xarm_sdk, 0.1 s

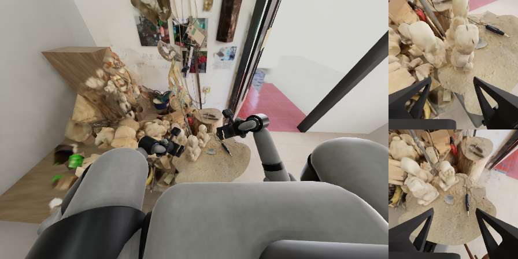R 487 -120 248, 55 20 -81, 34 -94 0, 89. L 449 158 157, 49 -36 -80, -54 -84 5, 89. Base. Camera 63 60 709, 70 -1 -72, -1 -100 0
right.set_servo_cartesian([486.5, -119.8, 247.8, -179.8, -36.2, 19.9])
right.set_gripper_position(844)
left.set_servo_cartesian([448.9, 157.6, 157.0, 176.5, -37.1, -30.6])
left.set_gripper_position(840)
base.move(0.0, 0.0, 0.0)

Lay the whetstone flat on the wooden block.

right.set_servo_cartesian([486.7, -120.0, 248.0, -179.8, -36.3, 19.9])
left.set_servo_cartesian([435.5, 168.4, 147.9, 176.3, -37.2, -30.8])
left.set_gripper_position(850)
base.move(-0.1, 0.2, 0.0)
